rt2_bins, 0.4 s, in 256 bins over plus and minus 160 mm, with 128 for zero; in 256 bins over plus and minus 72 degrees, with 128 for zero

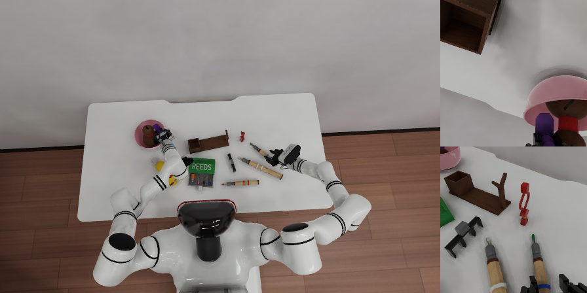R 376 -288 48, 48 47 -74, 71 -71 0, 34. L 497 222 126, 71 34 -62, -49 87 -8, 19. Camera 42 -31 1300, 30 -2 -95, -6 -100 0

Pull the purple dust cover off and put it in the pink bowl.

0 138 139 113 128 128 128 118 138 134 111 127 128 129 255
